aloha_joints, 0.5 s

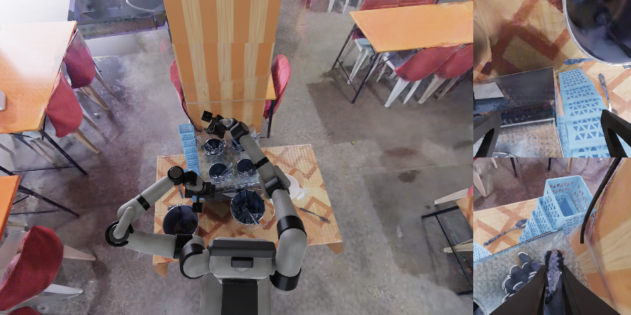R joints -54 -9 -27 -68 -10 44 -65, 601 172 388, 17 70 -69, 98 -16 7, 14. L joints 51 114 81 -133 13 -49 -82, 307 188 268, 1 1 -100, -2 100 1, 89. Camera -121 23 1398, 50 0 -87, 4 -100 2
[0.883, 1.996, 1.408, -2.326, 0.230, -0.851, -1.430, 0.99, -0.935, -0.155, -0.467, -1.186, -0.179, 0.765, -1.126, 0.15]

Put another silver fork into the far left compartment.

[0.883, 1.996, 1.408, -2.326, 0.230, -0.851, -1.430, 1.00, -0.865, -0.138, -0.491, -1.192, -0.180, 0.724, -1.091, 0.08]
